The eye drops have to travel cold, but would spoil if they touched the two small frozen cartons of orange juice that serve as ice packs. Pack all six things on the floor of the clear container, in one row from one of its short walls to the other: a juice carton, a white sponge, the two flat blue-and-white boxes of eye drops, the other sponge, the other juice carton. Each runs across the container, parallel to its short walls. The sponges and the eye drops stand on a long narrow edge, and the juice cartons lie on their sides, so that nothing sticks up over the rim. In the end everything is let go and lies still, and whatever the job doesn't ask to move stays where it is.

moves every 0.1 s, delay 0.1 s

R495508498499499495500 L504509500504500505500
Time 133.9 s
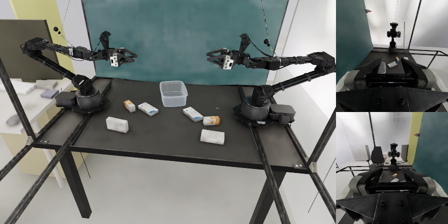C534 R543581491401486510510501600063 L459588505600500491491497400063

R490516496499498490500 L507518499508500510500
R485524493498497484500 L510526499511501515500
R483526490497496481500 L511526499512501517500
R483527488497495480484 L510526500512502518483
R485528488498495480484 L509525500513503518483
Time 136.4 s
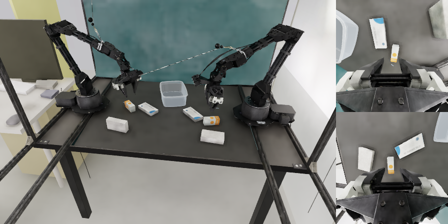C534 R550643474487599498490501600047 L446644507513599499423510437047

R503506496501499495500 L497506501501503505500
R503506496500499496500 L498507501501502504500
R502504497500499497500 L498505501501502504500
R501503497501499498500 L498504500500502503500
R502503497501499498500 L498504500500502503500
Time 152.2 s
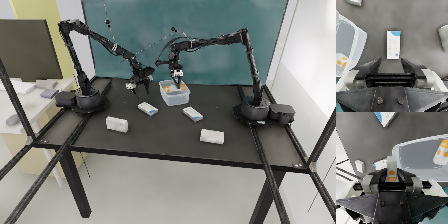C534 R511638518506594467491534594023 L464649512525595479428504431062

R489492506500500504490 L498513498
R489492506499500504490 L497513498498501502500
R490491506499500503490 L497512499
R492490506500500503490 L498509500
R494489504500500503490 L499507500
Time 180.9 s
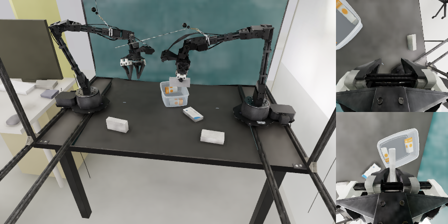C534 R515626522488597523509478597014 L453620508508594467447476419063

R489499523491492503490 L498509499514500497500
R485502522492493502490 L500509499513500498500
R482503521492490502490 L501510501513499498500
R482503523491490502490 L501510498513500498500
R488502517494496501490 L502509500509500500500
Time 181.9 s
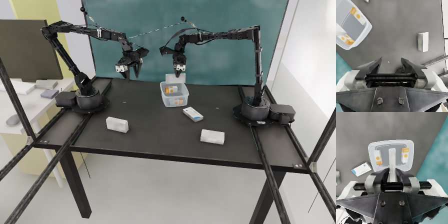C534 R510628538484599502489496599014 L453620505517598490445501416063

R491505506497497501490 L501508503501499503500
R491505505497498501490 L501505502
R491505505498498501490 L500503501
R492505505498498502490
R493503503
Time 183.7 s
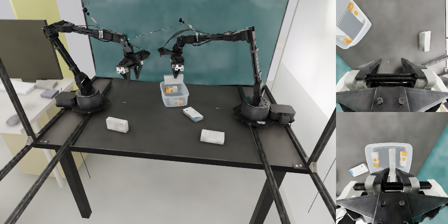C534 R506632542483598497484500599014 L453622506514599491446500416063

R503539493498499496490
R503542493499499497490
R503540495
R504537496
R504531496
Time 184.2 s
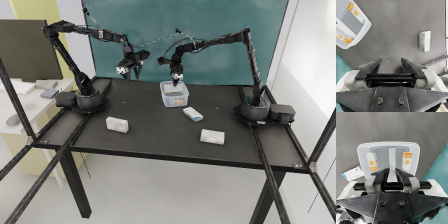C534 R507647541485599496484501599014 L453622506514599491446500416063

R504528496
R502518498499500499490
R501512501500501500490
R502507501
R503505499
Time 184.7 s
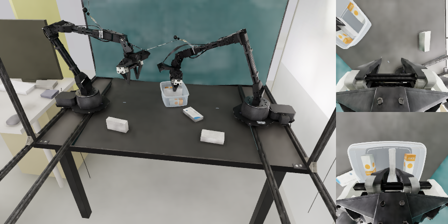C534 R506653541484599497484500599014 L453622506514599491446500416063

R504504498
R505504498
R505504498
R505504498
R504503498499500499514
R503502499499500499507
hold
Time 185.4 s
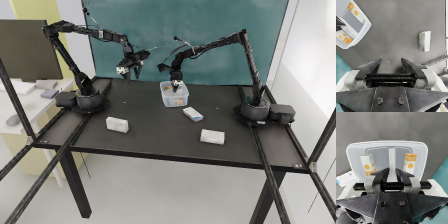C534 R506654541485599497484501599019 L453622506514599491446500416063

hold
hold
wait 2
R501488501501500501500 L509503500500501500500
R501475502 L517506499500503500500
R507466500 L529509497500505500500
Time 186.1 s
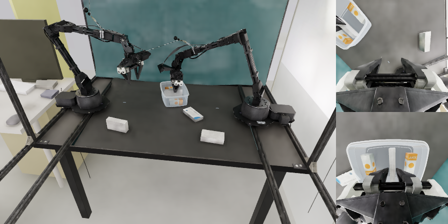C534 R507654541486599496484502599021 L454623506514599491445500416063

R511460499 L536511497500506499500
R509466499502500502500 L530508496500506499500
R514472495 L531509496500506499500
R519475491 L535510495500507499500
R522473489 L539511494500507499500
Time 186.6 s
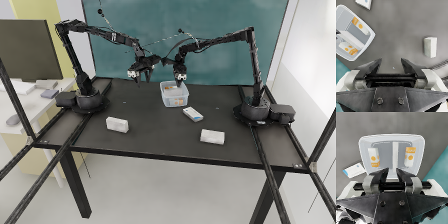C534 R512643539486599495484502599021 L468628505513599491439501421063

R515480493 L526507495499505499500
R518481491 L527506494499506499500
R525482487 L533507493499507499500
R530479485 L538509493500507499500
R521484490 L527505495500505499500
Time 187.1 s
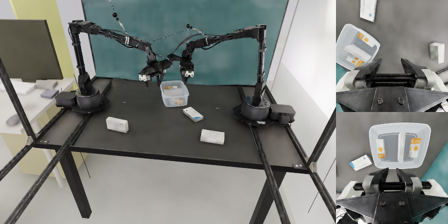C534 R522637533486599496484502599021 L482633504512599489433500426063

R521486489 L527505494500506499500
R525486486 L533506493500507499500
R530484484501500502500 L538508492499508499500
R521488489 L526504493499506499500
R522489489 L526504493500506499500
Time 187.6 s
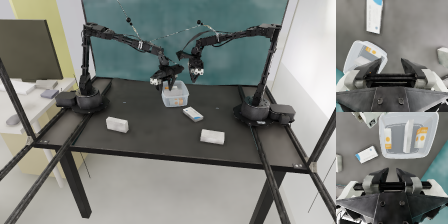C534 R534630527484599497484501599021 L497639503510599488426500433063

R526489486 L531504493500507498500
R530486483 L537507492500508498500
R521490488 L526502493499506498500
R521491487 L526502493499506499500
R525491486 L531504492499507499500
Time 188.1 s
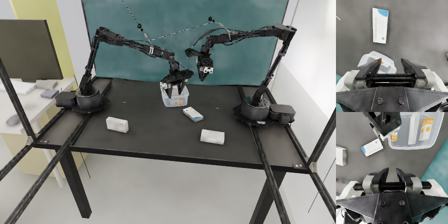C534 R544626521483599497484500599021 L509643502510599487421500438063

R528490484 L534506492500507499500
R521493489 L525502492500505498500
R511497494 L519502493500504498500
R504500498 L516502494500504498500
R501502500 L514503494500504498500
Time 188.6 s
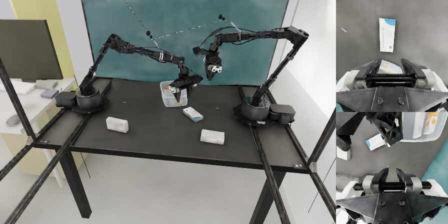C534 R552623516483598497484500599021 L521650501508599487417499444063

L512501494499504498500
R500502501 L510497494499503498500
L509495494499503498500
L508494495500503498500
L508494495500503498500
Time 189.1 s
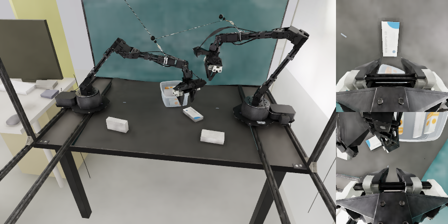C534 R552623516483598497484500599021 L524654501507599486416499446063

L507494495500502497500
L507493494499502497500
L505491494499502498500
L504489495500502498500
L502488495
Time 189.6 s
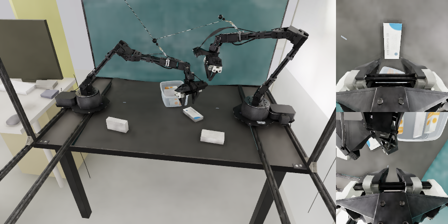C534 R552623516484599497484501599021 L526657501507599486415499447063

L501488495500502497500
L501488495499502497500
L501488495
L500488495
L500489496
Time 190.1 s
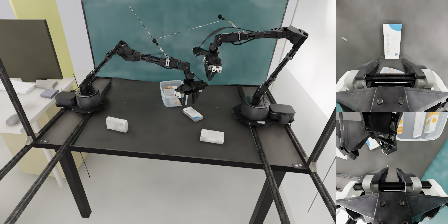C534 R552623516484599497484500599021 L527656500508599486415499448063

L500490498
L500493500
L500497500
hold
hold
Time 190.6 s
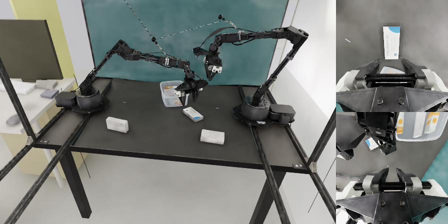C534 R552623516484599497484501599021 L527654499509599486414500449063

hold
L498514501501499501500
L495528500
L496532500
L498531501
L501523500
L502519500500500501500
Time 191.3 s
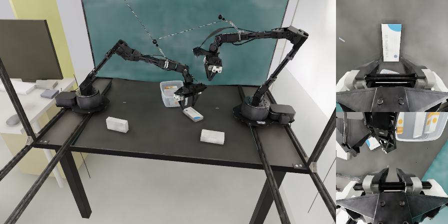C534 R552623516484599497484501599021 L526660500510598486415502448063

L501516499
L501514500
L500513500
L500513500
L500513500
L500512500
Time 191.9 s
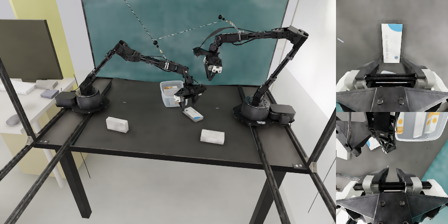C534 R552623516484599497484501599021 L527662500510598486415502448063

L500508500500500501460
L501504500500500500460
L501502500500500500460
L501501500500500500460
L500501500500500500460
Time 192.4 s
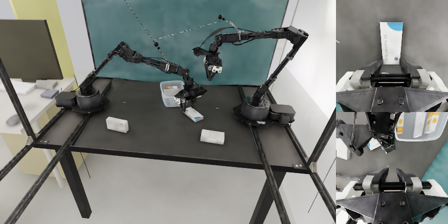C534 R552623516484599497484501599021 L527664500510599486415501448047

L499502500500500501460
L499492500
L499483500
R493499497498501500500 L492471500502497497490
R487498494495502500500 L486462499504494493490
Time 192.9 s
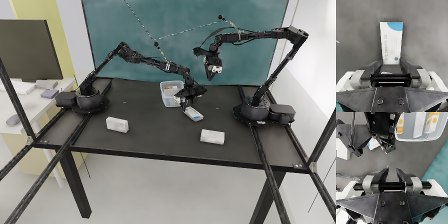C534 R552623516484599497484501599021 L526663500508599486415500448047

R488497494496502500500 L488463498503495493490
R480496489493503500500 L481467496505493490490
R472494484490505499500 L471472497508488489490
R477494486492504499500 L477476497506491490490
R474494484491504500515 L478479496507493490490
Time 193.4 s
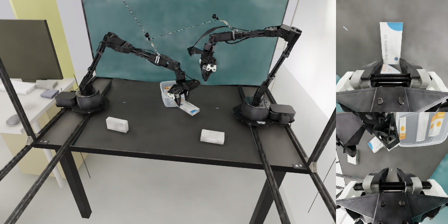C534 R545622513485598488490511599021 L518653499520598496423513438047

R468493482488505500515 L474482499508491490490
R469493483489505500508 L476483499507491491490
R468492482488505500500 L477482497508492491490
R465492480487506500500 L476483498509490491490
R469492481489505501500 L480485499509492492490
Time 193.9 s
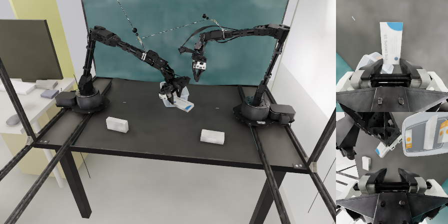C534 R532621507484595473499527596035 L509647498531595510436528429047

R468492480488504501500 L482485497510492492490
R465490479487505501500 L483485498511491492490
R469491481488505501500 L485486499510492493490
R468490480488505502500 L487485499510492493490
R465489479487506503500 L487486500511490493490
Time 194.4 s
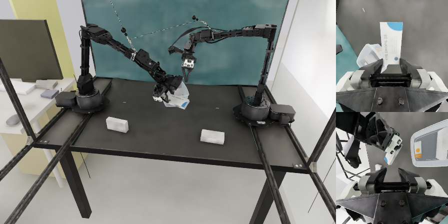C534 R518619500481589457507544589035 L502642495538589527450544425047

R468489480489505503500 L489486500511491494490
R481491486494502502500 L489485498513490494490
R492493492497500502500 L490483498515488493490
R497493496 L493481496517486493490
R498493496 L496483494517486493490
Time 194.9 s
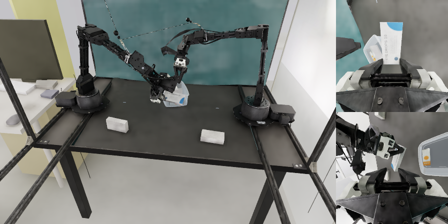C534 R509617495477583449512555583035 L496636493538577551470562428047

R499493497 L498489498512491496490
R499494497 L500489498511492496490
R500495497 L501488499512491496490
R500495498 L501488499512490496490
R500496498 L501492498508494497490
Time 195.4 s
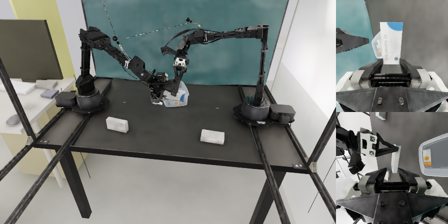C534 R509617495477582448511555583035 L495632491532566568483575436047

R500496499 L502492499508494497490
R500497499 L502491499509493497490
R500498499 L502491499510493497490
R500498499 L502490497510493497490
L502491499507494497490
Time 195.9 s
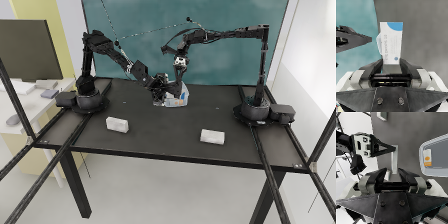C534 R509616494477582448511555583035 L495629490527559576488580442047

L501493500505497498490
L501495502503498498490
L502496502502499498490
L501497502502499498490
L501497502502499498490
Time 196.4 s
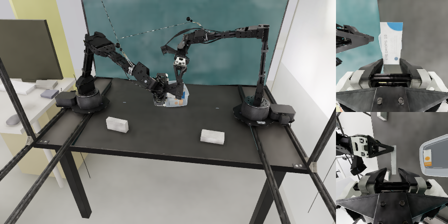C534 R509616494476582448510555583035 L496628490525556579491582444047

L501497502
L501498501
hold
hold
hold
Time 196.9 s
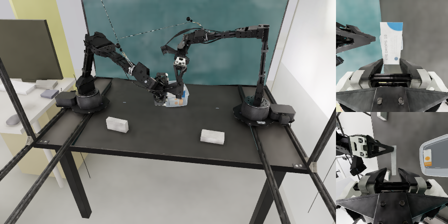C534 R509616494477582448510555583035 L496628490525555580492583445047

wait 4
R501513497499500499500
R501525494498499499500
R500529490
R499528488498499498500
R497520490499499499500
R496514492
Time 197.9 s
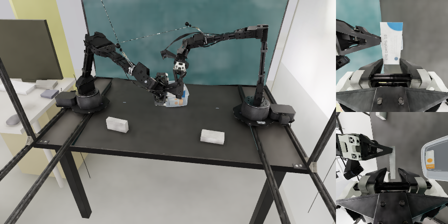C534 R508622492475582448510556582035 L496628490525555580492583445047

R498511496
R500510497
R501509498
R500508498
R501508498
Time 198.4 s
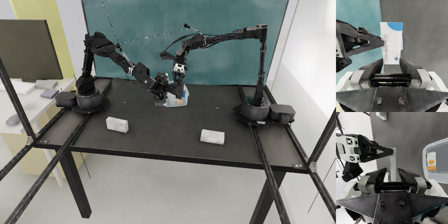C534 R507623491475582448509556582035 L496628490525555580492583445047

R501506498
R501504499
R501503499
R501502500500500500465
R501501500500500500465
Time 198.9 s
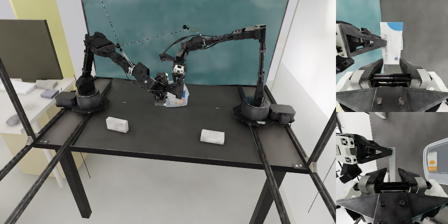C534 R507625490477582447510556582028 L496628490525555580492583445047

R501500500500500500480
R500500500500500500487
R500499499500500500487
R500499499500500500487
L500500500500501500517
L500500500500501500517
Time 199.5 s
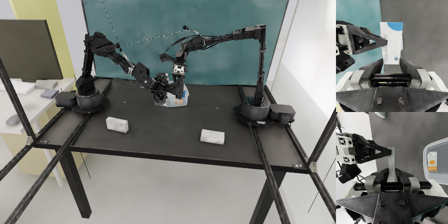C534 R507625490477582447510556582014 L496627490525554580492584446048

L500500500500500500514
hold
hold
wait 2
L492495495
L483490491
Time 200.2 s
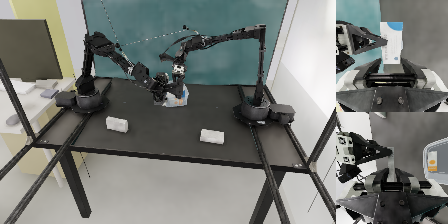C534 R507625490477582447509556582014 L496628490525554580492584446062

L473486484498500500500
L467483477495501500500
L472486480495501500500
R500500507502499500490 L470495482491501502484
R500500514505498500490 L467502483486500503484
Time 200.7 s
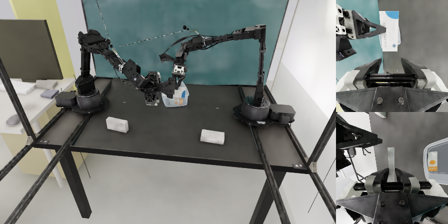C534 R507625490477582447509556582014 L485624482525558578490581443059

R500500515506498500490 L470503484486500503490
R499500526509496500490 L467505483484501504500
R499501535512495500490 L463508483482502505500
R499502532510496500490 L471506488486501504500
R499502536511496500490 L472507489485501504500
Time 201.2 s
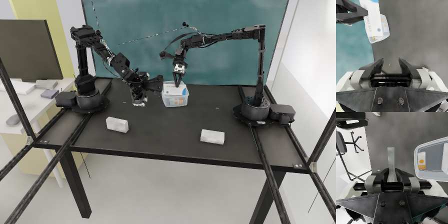C534 R508625498480587455505546589014 L472626475522575563486566426047

R499503540514494500490 L468510488483502506500
R499502535512495500490 L473508489486502505500
R499503537513495500490 L472508487485502505500
R499503541515494500490 L468511487484502507500
R499503535512495500490 L474509490486502506500
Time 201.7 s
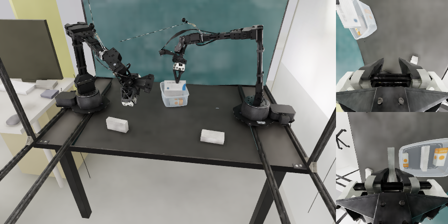C534 R509625512483594470497530595014 L460630471518588544481547414047

R499504538513495501490 L472510488486503507500
R499505542515494501490 L468512487484504508500
R499504536512496501490 L473510489487503507500
R499510535511496501490 L472512488487503507500
R499516534512496501490 L472514488486503508500
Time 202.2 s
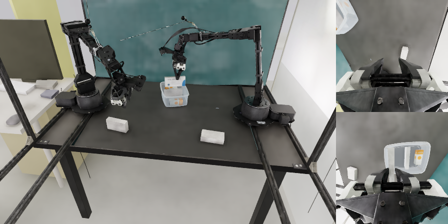C534 R509627526484598487489512599014 L449633466511596524474526407047

R499517533511496502490 L472514489487503508500
R501513522507498501490 L478514490489503506500
R502509512503499499490 L483515492492502505500
R502506506 L486515494494502504500
R501506504 L488513495495502504500
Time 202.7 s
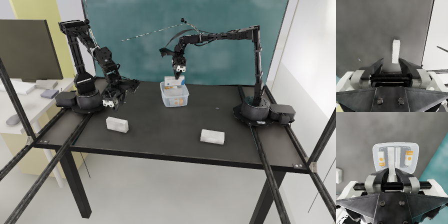C534 R509630534482598496484501599014 L439639462504600507470508405047

R501504504 L490511496496501503500
R501504503 L491510496496501503500
R501503503 L492509497496501503500
R500501503 L492509496496501503500
R500500503 L492509496497501503500
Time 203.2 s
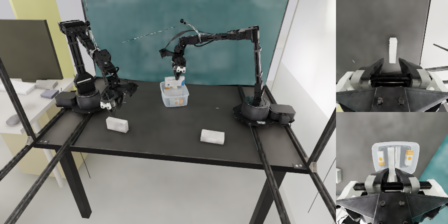C534 R509631535483599496484501599014 L437642461502600502468503405047

L494507497498501502500
L495505498
L497504499
L497503499
L497503499
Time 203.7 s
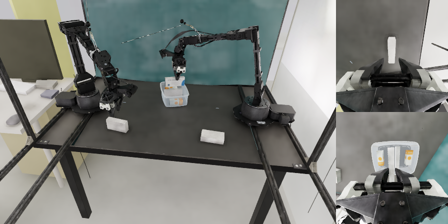C534 R509632535484599497484501599014 L436643460501600501468501405047

L497503499
L498502499
hold
hold
hold
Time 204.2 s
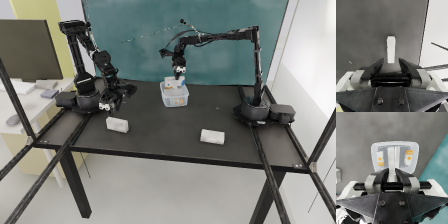C534 R509631535483599497484501599014 L435643460500600500467500405047

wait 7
R501513500 L500515503501499502500
R500524502 L500530505501499503500
R502522501 L500525505
R503528499 L500520503
R503534498 L500520503
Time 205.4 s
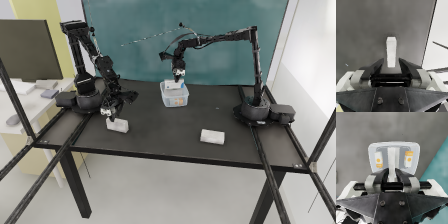C534 R508636536482598498484500599014 L435651460497600501467500405047

R502539498 L500516501500500499500
R503538497 L500509500499501498500
R503533497 L500503500
R503527497
R503520498
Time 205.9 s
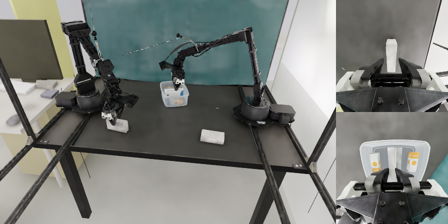C534 R508650536483598498484500599014 L435656460499600500467499405047

R503515498500500500490
R504510498
R504506498
R504504498
R503504498
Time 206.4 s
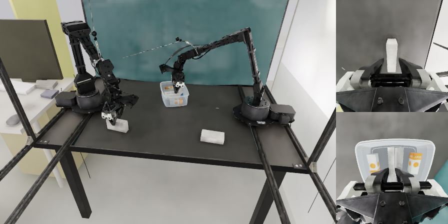C534 R508654536482598498484499599014 L435656460499600500467500406047

R503504498
R503503498
R502502499499500499514 L500499499500500500460
R501501499500500500507 L500499500500500500460
L500499500500500500467
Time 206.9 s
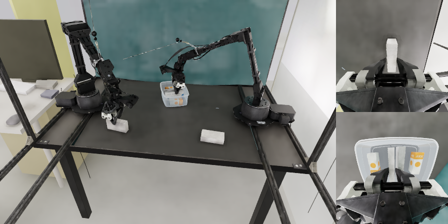C534 R509655535483598497484500599019 L435656461499600500467500406026

L500499499500500500482
L500499500500500500482
L500499500500500500482
hold
R499484502501500501500 L501490499
R497468504502500503500 L501481499
R500452501502500504500 L509471506499498499490
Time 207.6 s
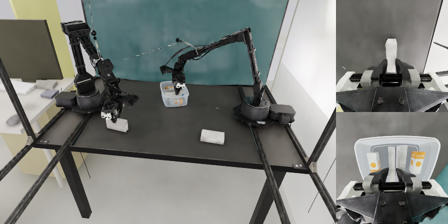C534 R509654535483599497483500599021 L435655461498600501467500406019

R501444498502501504500 L517466514499496499490
R510458486501503502540 L523471524499495499490
R515474475500504502540 L526478530499493499490
R520486466499503501529 L526483532499493499490
R513492474499501500510 L518489521499495500490
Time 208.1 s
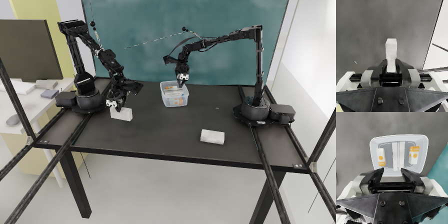C534 R514640530481598498488500599057 L441644470498600500472500404019

R511493473500502501500 L517491523500495500490
R513493469500504502500 L517491527500496499490
R515492462500503503500 L520489535499494499490
R510494473 L516491525499495499490
R510496473501502502500 L514491526500494499490
